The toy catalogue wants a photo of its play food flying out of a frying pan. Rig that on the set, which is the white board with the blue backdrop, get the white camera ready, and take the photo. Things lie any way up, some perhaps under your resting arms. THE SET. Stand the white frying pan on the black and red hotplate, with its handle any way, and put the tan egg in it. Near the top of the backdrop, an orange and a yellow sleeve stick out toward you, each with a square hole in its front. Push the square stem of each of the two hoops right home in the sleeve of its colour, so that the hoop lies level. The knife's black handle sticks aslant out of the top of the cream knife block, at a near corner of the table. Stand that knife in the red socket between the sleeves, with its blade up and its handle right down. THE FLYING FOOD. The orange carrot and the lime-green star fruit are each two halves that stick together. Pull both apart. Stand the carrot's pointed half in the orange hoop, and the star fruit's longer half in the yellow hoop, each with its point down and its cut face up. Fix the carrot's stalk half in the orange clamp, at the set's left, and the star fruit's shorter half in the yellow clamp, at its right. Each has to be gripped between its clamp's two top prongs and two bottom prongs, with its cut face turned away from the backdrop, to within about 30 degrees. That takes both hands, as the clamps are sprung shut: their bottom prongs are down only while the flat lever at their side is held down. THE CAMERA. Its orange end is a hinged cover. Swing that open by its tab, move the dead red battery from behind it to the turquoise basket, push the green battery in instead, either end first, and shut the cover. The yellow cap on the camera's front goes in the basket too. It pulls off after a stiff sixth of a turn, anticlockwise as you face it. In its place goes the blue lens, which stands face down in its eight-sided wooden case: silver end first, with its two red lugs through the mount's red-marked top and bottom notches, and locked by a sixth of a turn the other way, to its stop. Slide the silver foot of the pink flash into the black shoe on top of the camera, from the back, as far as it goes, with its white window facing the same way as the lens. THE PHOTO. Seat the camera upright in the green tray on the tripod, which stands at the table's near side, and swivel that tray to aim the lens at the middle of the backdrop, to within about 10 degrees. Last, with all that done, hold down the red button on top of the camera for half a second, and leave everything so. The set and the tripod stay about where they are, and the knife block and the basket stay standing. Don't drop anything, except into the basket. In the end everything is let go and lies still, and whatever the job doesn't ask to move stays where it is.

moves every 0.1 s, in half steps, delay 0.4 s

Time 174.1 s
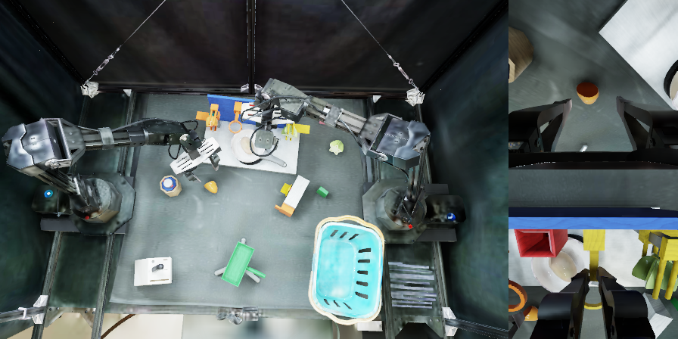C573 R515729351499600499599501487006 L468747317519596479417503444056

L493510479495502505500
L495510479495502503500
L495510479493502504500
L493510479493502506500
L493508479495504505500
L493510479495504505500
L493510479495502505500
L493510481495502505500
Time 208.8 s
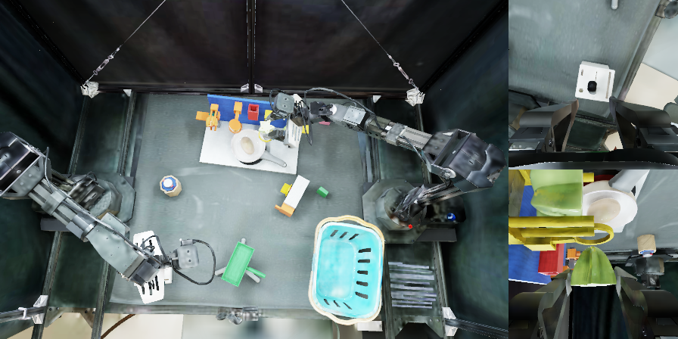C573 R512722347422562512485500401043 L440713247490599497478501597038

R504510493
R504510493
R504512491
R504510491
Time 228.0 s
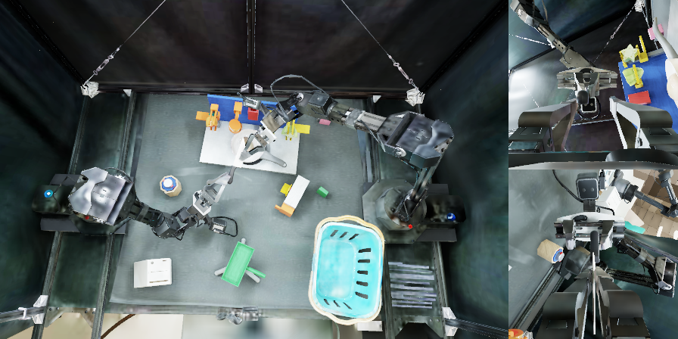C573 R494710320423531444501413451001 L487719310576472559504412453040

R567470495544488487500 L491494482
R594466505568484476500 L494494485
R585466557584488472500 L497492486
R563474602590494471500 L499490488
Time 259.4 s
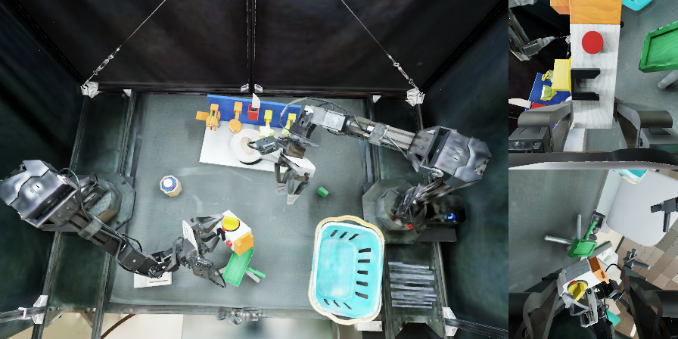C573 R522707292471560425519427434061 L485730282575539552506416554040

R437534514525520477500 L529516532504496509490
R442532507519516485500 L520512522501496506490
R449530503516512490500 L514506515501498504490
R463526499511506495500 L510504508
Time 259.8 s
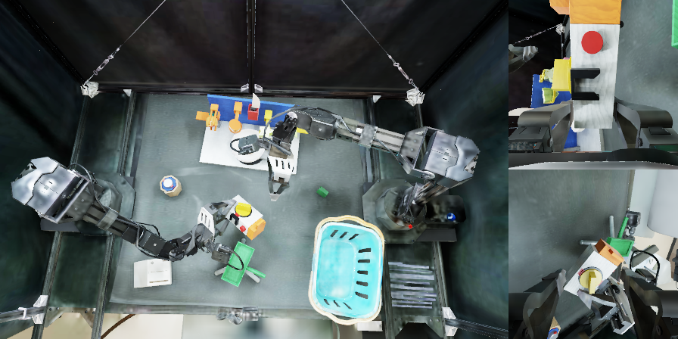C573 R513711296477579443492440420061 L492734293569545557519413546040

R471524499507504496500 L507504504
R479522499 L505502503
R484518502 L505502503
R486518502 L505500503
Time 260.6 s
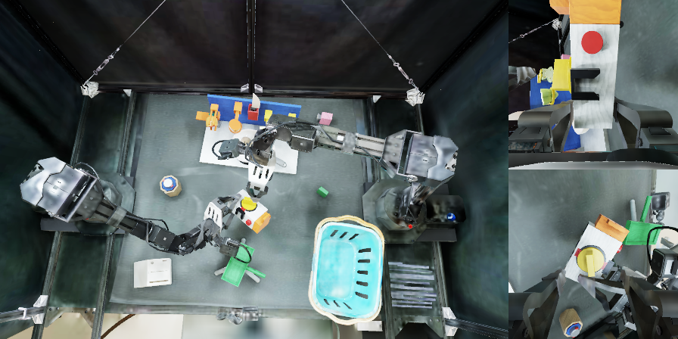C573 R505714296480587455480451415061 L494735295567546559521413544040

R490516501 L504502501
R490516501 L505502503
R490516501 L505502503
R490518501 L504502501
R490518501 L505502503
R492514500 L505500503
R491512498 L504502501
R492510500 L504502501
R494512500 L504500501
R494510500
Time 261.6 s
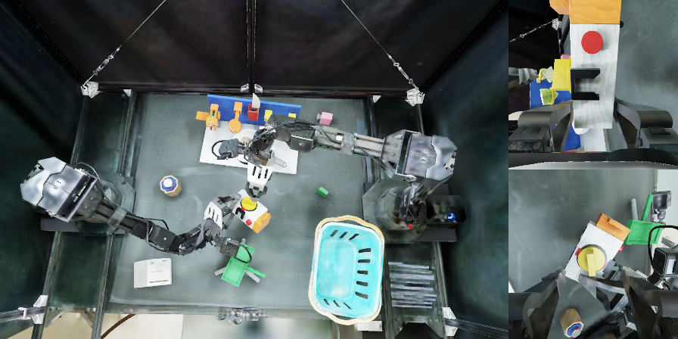C573 R505714296480587455480451415061 L494735296567546559521413544040

R492510500
R492510500
R492510500
R496508499
R496504499
R496506499
R496506499
R496506499
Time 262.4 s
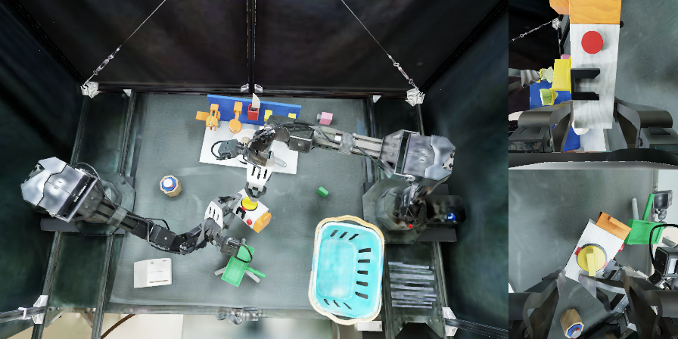C573 R504715296480587455480451415061 L494735296566546559521413545040

R496506499500500500475
R496506499500500500475
R496506499500500500486
R496504499
R496506499
R496506499
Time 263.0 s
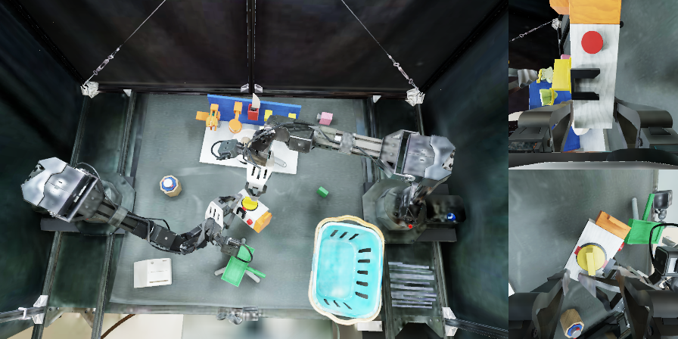C573 R504715296480587455480451415038 L494735296566546559521413545040

R496506499
R496506499
R496506501
R496506499
R496506501
R498504499
R498504500
R498500500
hold
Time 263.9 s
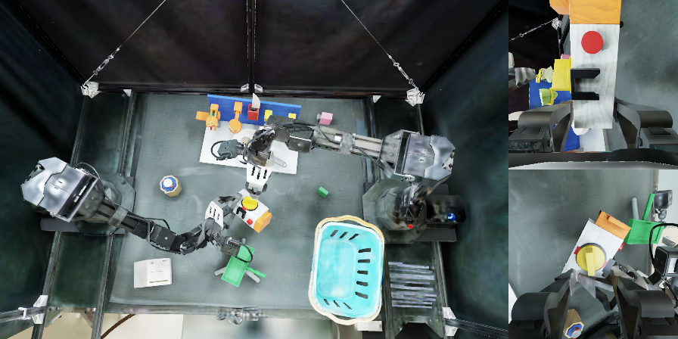C573 R504715296480587455480451415036 L494735296566546559521413545040

R495504497
R492510494502500501500
R491520488
R489526482503500503500
R493536481
R497540482
R498536484
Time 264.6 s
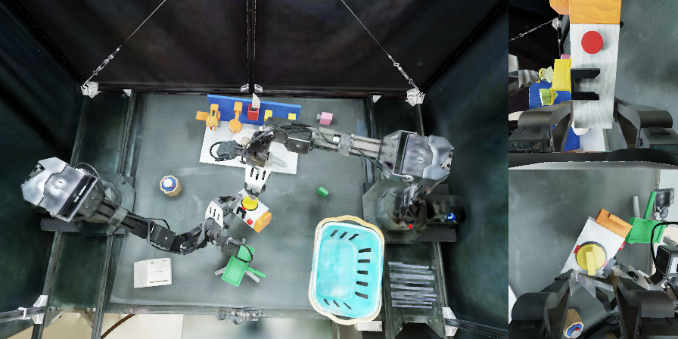C573 R502716295479587456481452415036 L494735296566546559521413545040

R500534485
R501526489
R502520491
R505514495
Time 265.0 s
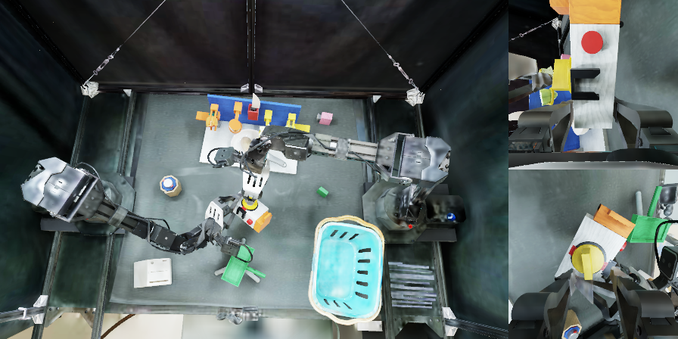C573 R500721293477587457480452414036 L494735296566546559521413545040

R507510496
R505508497
R507508496
R505508497
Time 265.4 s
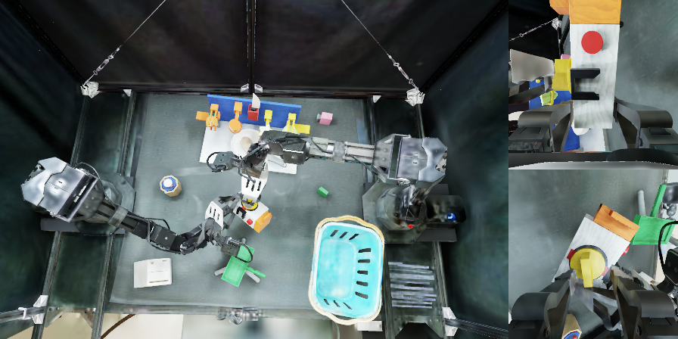C573 R500724292477587457480452414036 L494735296566546559521413545040

R505508497
R505508497
R505508497
R505506497
R505506497
R504504499
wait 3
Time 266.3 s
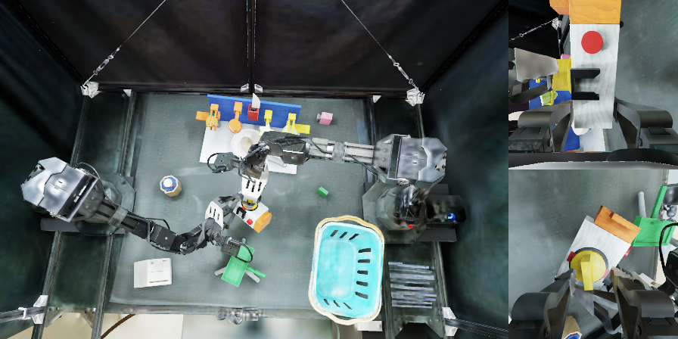C573 R500724291478587456480452414036 L494735296566546559521413545040

hold
hold
hold
hold
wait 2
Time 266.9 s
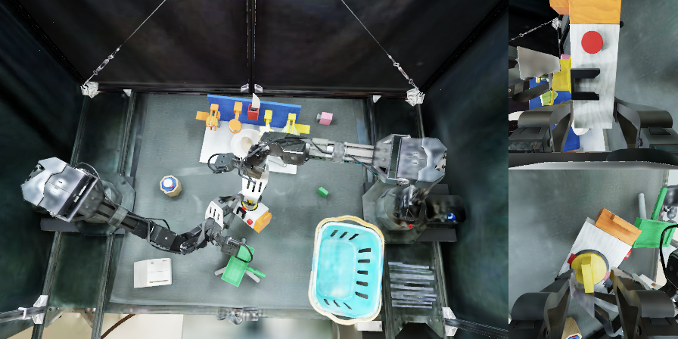C573 R501725291478587456480452414036 L494735296566546559521413545040

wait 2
R500498500500500500463
R500498500500500500463
R498498500500500500478
R497498497498500500491
R497496497498500500491
R497498497498500500491
R497496497
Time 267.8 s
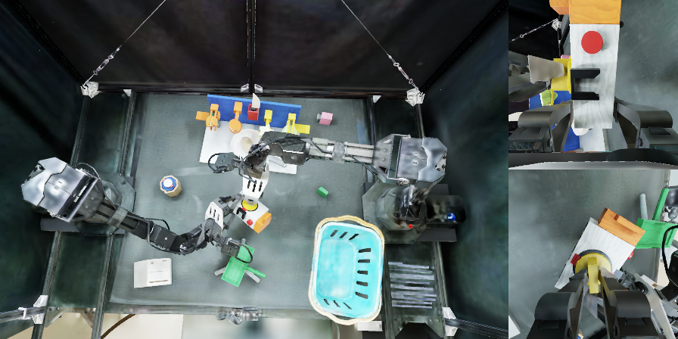C573 R501725292479587457480453414009 L494735295567546558521413545040

R497498497
R497498497
R497498497
R497498497
R497498497
R499498496
R497496497
R498498499
R498498499
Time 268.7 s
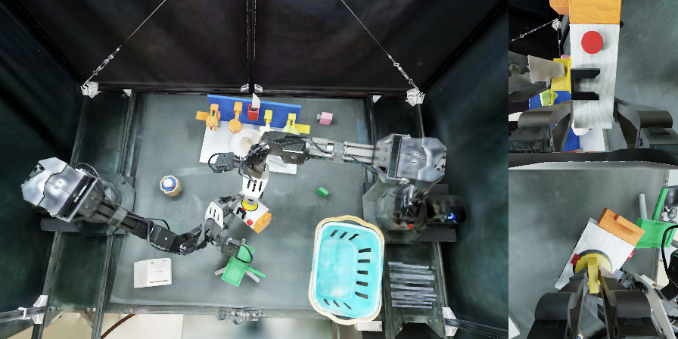C573 R501725292479587456480452415009 L494735295567546558521413545040

R498498499
R499498496
R499498496
R498498499
R500498498
hold
R499496496
R498498499
R499498496
R499498496
R499498496
R499498496
R499498496
R499498496
R498498499
R499498496504486507491
R497496497508470515491
R499498494509464518491
R498494492509462520491
R498494490509460520491
R498494490509460520491
R499494490509460520491
R497494488509460520491
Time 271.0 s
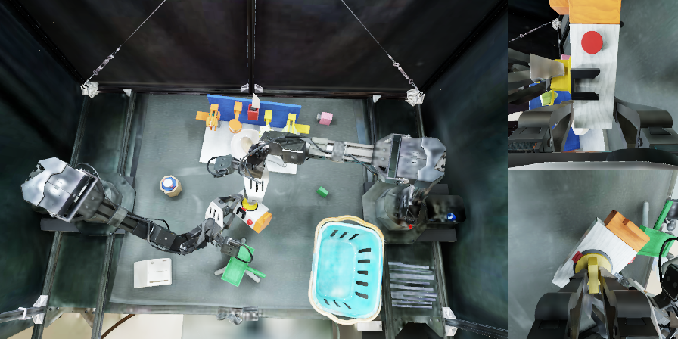C573 R501725292478587456501455411009 L494735296567546559521413545040

R497492488512460522491
R499494490512458522491
R499492490512458522491
R499492490510460522491
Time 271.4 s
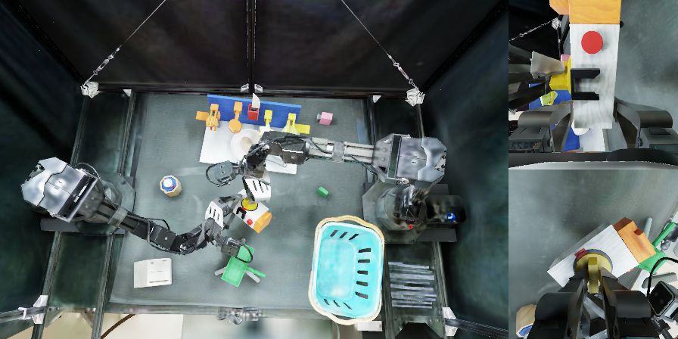C573 R501725292479587455528462412009 L494735296566546559521413545040

R499492490510460522491
R499492488510460522491
R499494490509466518491
R499492490508470516491
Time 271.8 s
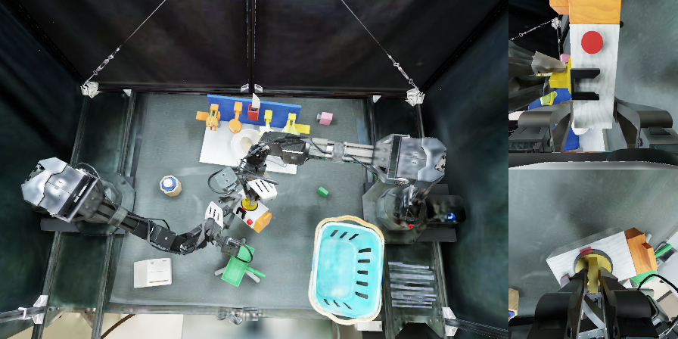C573 R501725292479587455553471420009 L494735296566547559521413545040

R501492487508472515491
R499492490506474515491
R499492490506474515491 L501498498
R499492490506474515491
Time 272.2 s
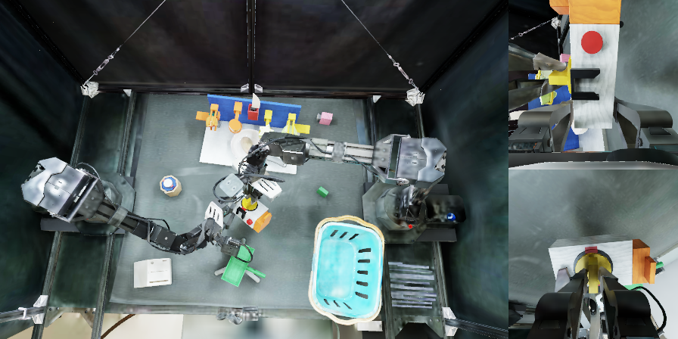C573 R501726292479587455571482432009 L494736296566547559521413545040

R501492489506474515491
R501494489506474515491
R500500500500500500491
R500500500500500500491 L503498497
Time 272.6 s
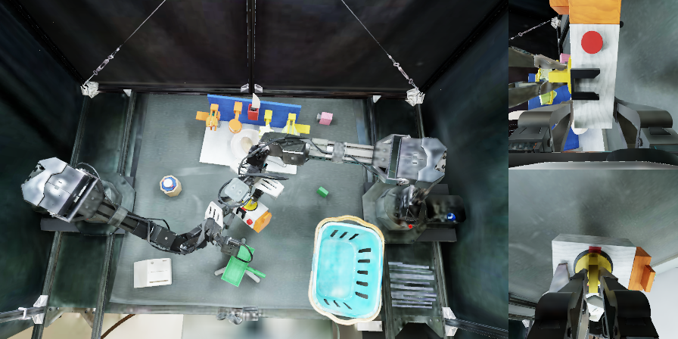C573 R501726292480587455582490444009 L494736296566547559521413545040

L502498500
hold
hold
R500498498497512495491
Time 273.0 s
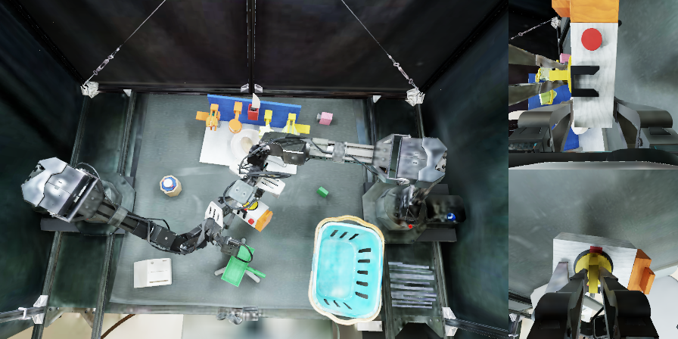C573 R501726292480587455585493449009 L494736296566547559521413545040

R500500500495526487491
R500498498495522489491
R500500500499508496491
R500496500500500502491
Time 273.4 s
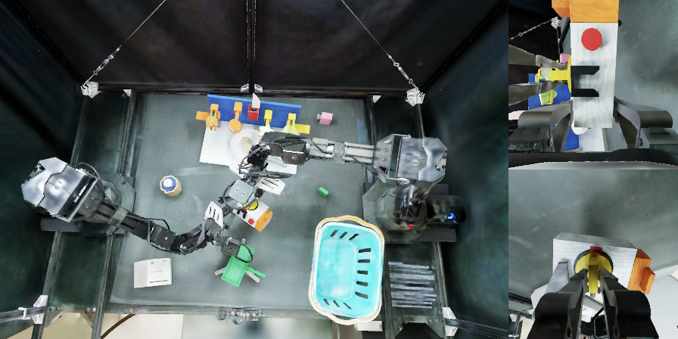C573 R501726292480587455585493448009 L494736296566547559521413545040

R500492502501498504491
R501488506501496504491
R502482510
R502476510501498504491
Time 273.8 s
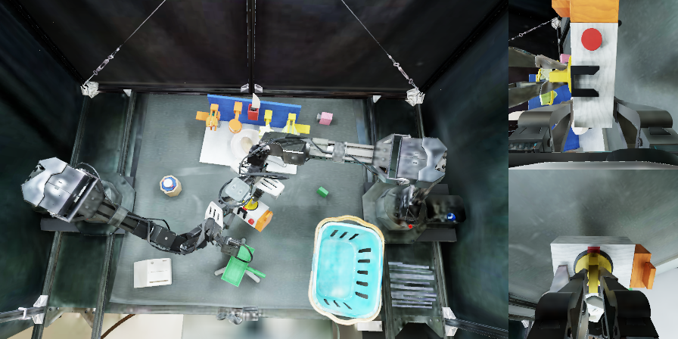C573 R501726292480587455580488441009 L494736296566547559521413545040

R503476512501498506491
R501476512501500506491
R501478510 L497502497
R499478511 L497502497
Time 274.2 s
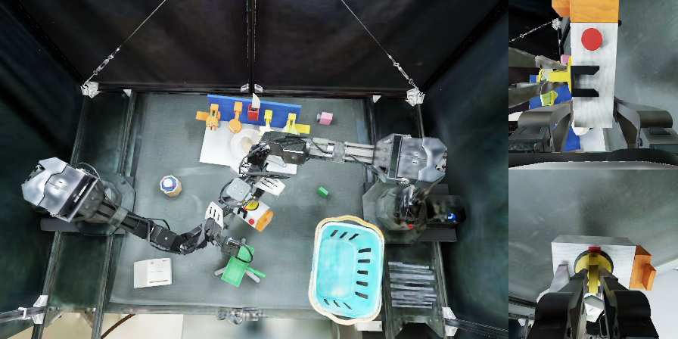C573 R502725292480587454582489444009 L495735296567546559521413544040

R501480510
R500482508
R500482508
R500480506
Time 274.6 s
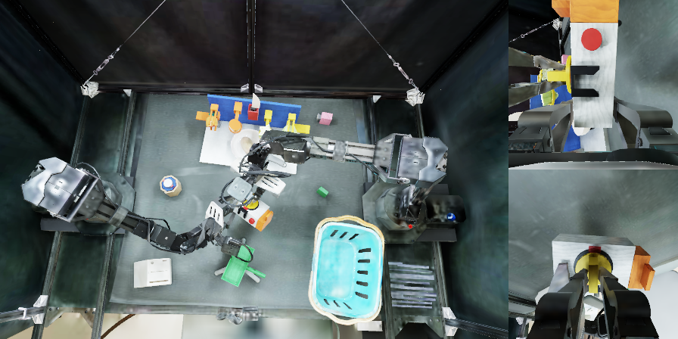C573 R502725292480587454583490445009 L495735296567546559521413545040

R500480506
R500480508
R500480506
R500482508
R500480506
R500480508
R500482508
R500480508
R500482508
R500482508
R500480508
R500482508
R500480508
R500482508
R502484508
R500482508
R500482508
R500482508
R503476512
R502468516
R511448528503500505491
R517432541506500507491
R552416526516484514491
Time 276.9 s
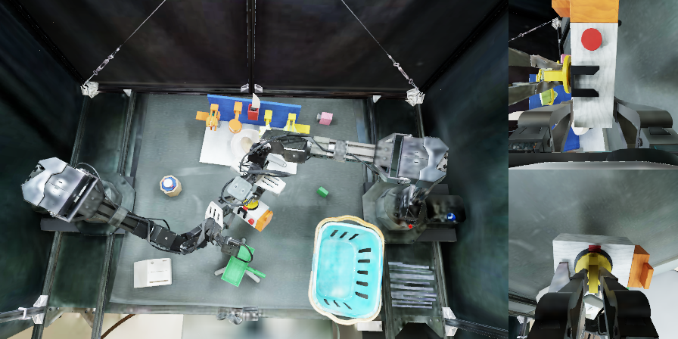C573 R502724293480587454583490445009 L494735296567546559521413545040

R580410504526466522491
R599432452527450518491
R604468407523442509491
R606502380516436500491
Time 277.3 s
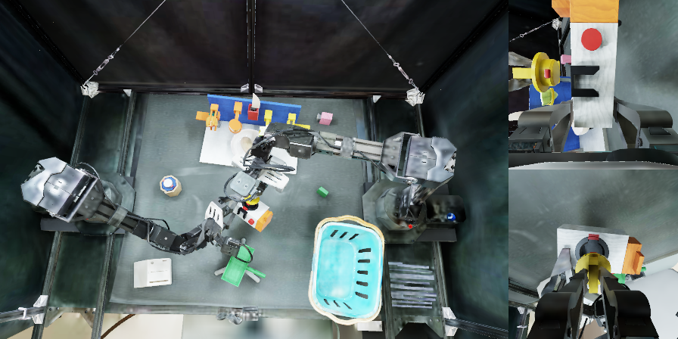C573 R505714295477587456585497448009 L494735296567546558521413545040

R607518378513436495491
R610530389513438493491
R614536397514440490491
R622544405514438488491
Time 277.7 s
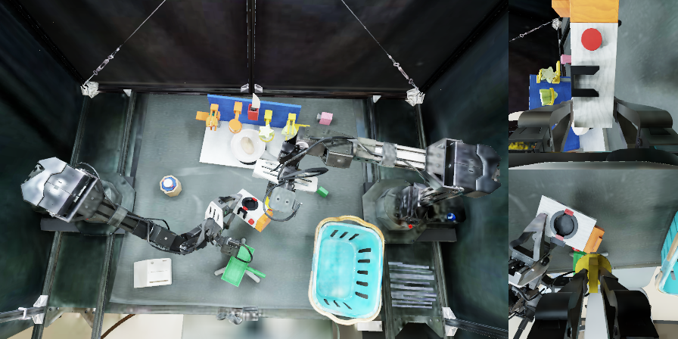C573 R521703281481590460598513482009 L494735296567546559521413545040

R628548412514436488491
R634550425514436488491
R638554434513436486491
R602562462511454487491
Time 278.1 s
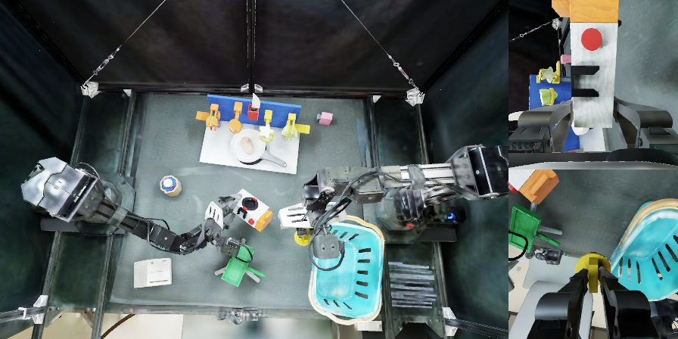C573 R540706260498593462597511522009 L494735296567546559521413545040

R566568483510472489491
R528572503508490492491
R511572510507498494491
R504566509507500494491
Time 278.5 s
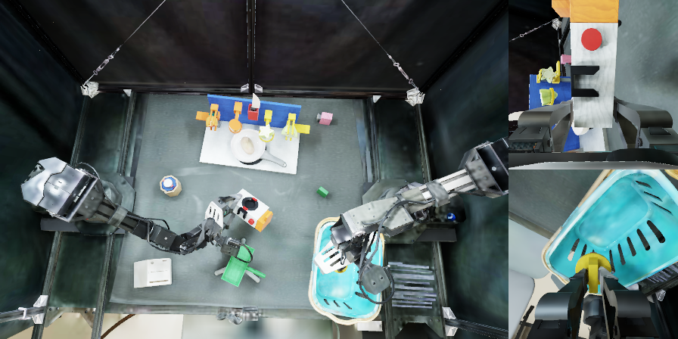C573 R563713246516594469581505558009 L494735296567546559521413545040

R504562509507500494491
R504552509506500492491
R507546511506500492491
R507538511506502492491
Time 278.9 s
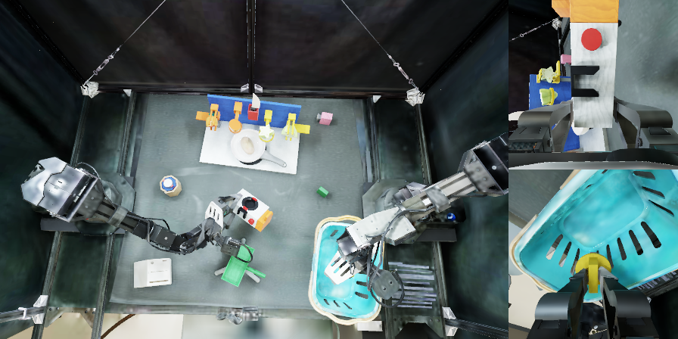C573 R565722245517594471578505562009 L494735296567546559521413545040

R507532511506502492491
R507526511506500492491
R507524511506502492491
R507520511504502493491
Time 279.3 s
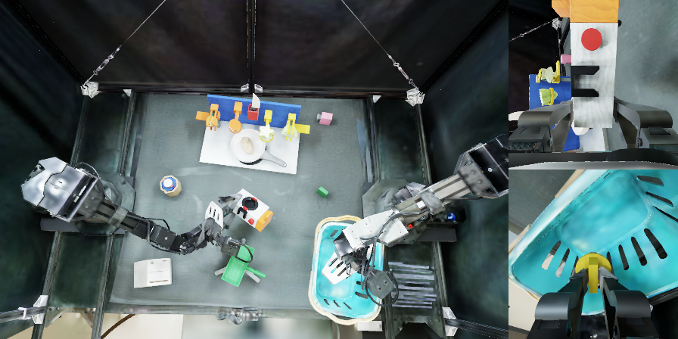C573 R565726245517594471578505562009 L494735296566546559521413545040

R509520512506500492491
R507520511506500492491
R507520513506502492491
R507520513506502492491
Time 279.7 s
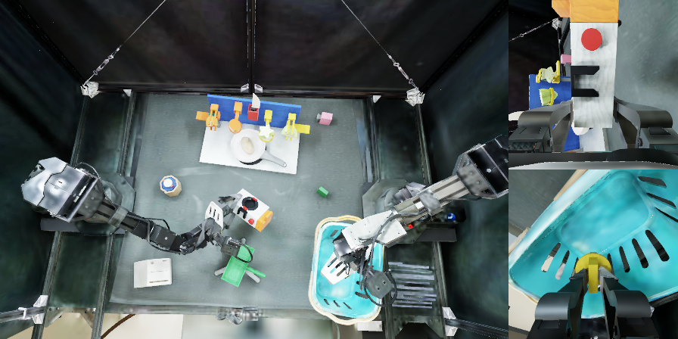C573 R565727245517594471578505562009 L494735296566546559521413545040

R507520513507500494491
R507518511507500494491
R507518511507500494491
R507520511506502492491
R507518511504502493491
R507518513504502493491
R507518513507502494491
R505518513507502494491
R505518513507502494491
R507518513506500492491
R505518511505502495491
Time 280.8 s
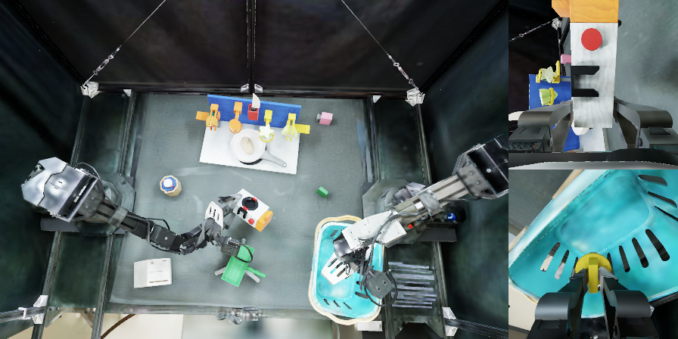C573 R565728245517594471578505562009 L494735296566546559521413545040

R505518511505502495491
R505518513506502492491
R507516513506500492491
R507518513507500494491
R505518511505502495491
R503518512505502495491
R505516511506502492491
R505516513506502492491
R505518513507502494491
R505518513507502494491
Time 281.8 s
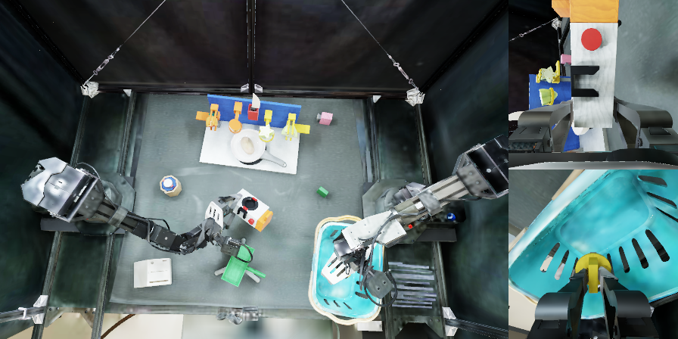C573 R565728245517594471578505562009 L494735296566546559521413545040

R505516511505502495491
R505516511505502495540
R507516511506500492540
R507504513506500492536
R505490513506502492517
R505454511508502492505
R505420511509502494500
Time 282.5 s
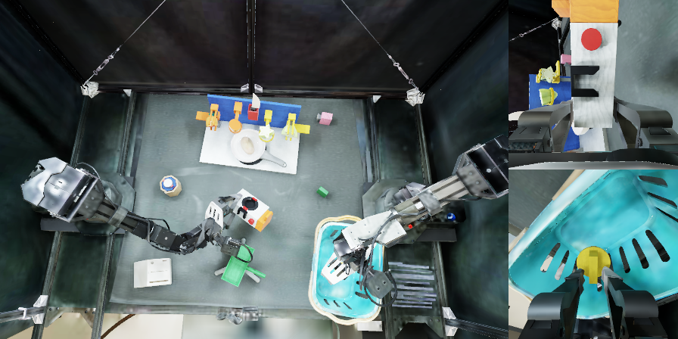C573 R565728245517594471578505562038 L494735296566546559521413545040

R476438545502522483500
R447468575496542474500
R419496605493562465500
R413504613490566461500
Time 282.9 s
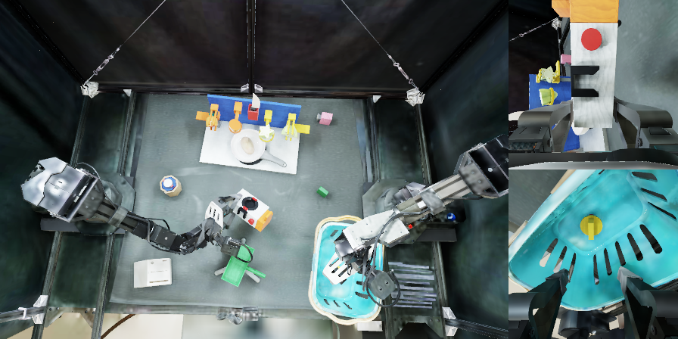C573 R566720245520594473579501562054 L494735296566546559521413545040

R415506612488566460500
R417506610488566460500
R421506605488562462500
R428508597487558464500
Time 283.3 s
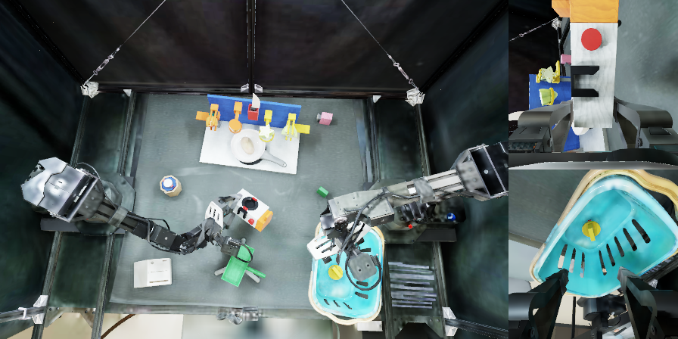C573 R555714259524589461593491537054 L494735296566546559521413545040

R437506586488550468500
R444506580491546471500
R454506570492538475500 L505500497492498500490
R460508562492534477500 L509502496484496500490
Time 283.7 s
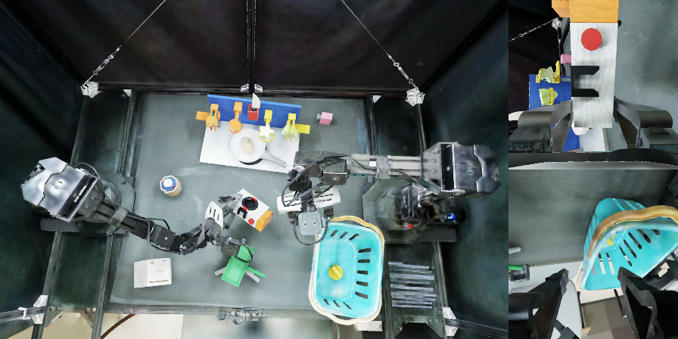C573 R540714276523580444596473502054 L494735296566546559521413545040

R468506552493526481500 L526504489461494502490
R474508544494522485500 L537504484442492500490
R486508533497516488500 L545498480436490500490
R492508527498512490500 L545494480437490497490
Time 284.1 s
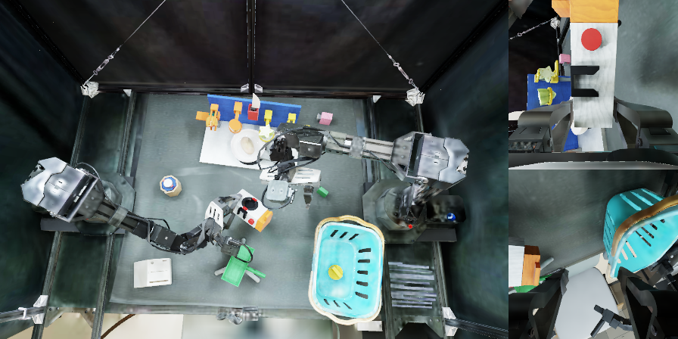C573 R531713287518574435590461480054 L494737295565549557521415548040

R499508519498508492500 L540492478444492498490
R502508516498504492500 L536492478448492497490
R503510514499504494500 L534488481456494497490
R503510514500504494500 L530486482462496495490
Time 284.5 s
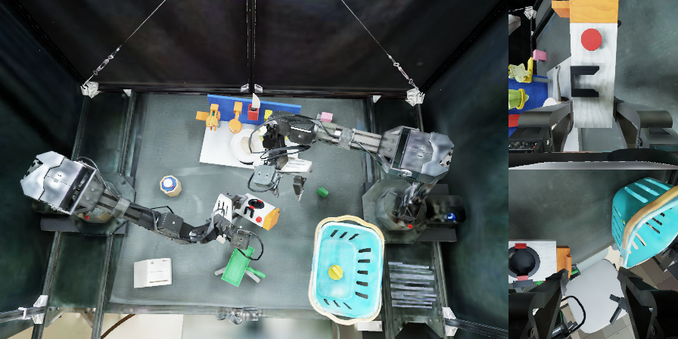C573 R527713291515571432586456473054 L500740293561568542520436574040

R505508513500504494500 L527486485470496495490
R505512513500504494500 L523486486476498494490
R505510513500504494500 L519488487482498494490
R505510513500504494500 L516488490486500495490
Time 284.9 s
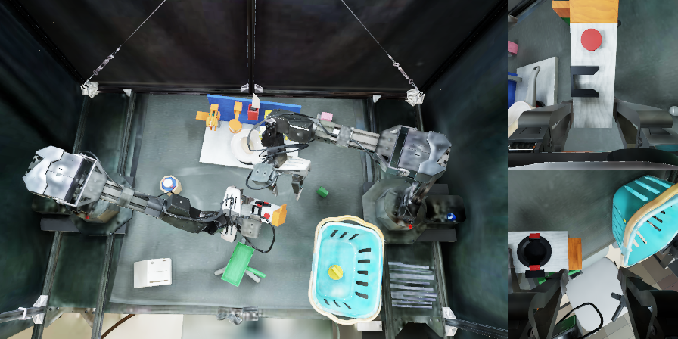C573 R526713292515571431585455473054 L504741291558577525517458589040

R505510511500502494500 L515488492493500496490
R505508513 L513488495
R505510511500502494500 L511488495
R505510513500504494500 L509490494
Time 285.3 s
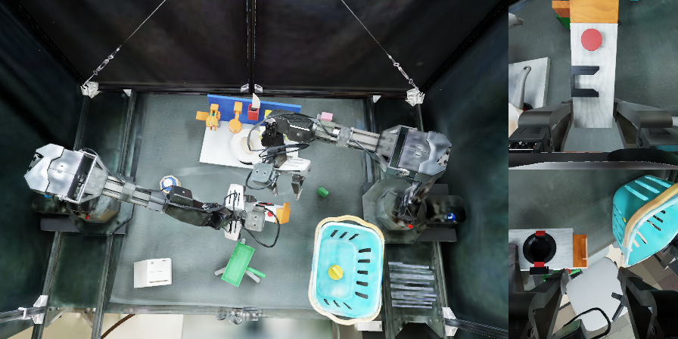C573 R526713292515571431585455472054 L506741290558579519515467593040

R505510511500504494500 L511490493
R505510513 L509490494
R505510513 L509490496
R505510513 L509490496
R505510513 L511490495
R505510513 L509490494
R504508509 L509490494
R503504505 L509490494
R502504501 L509490494
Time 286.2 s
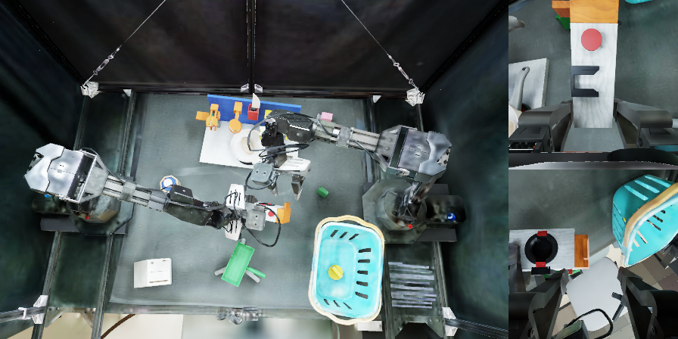C573 R526713292515571431585455472054 L506740290558579518514468594040

L511490493
L509492494
R503502503 L507494496
L505494497
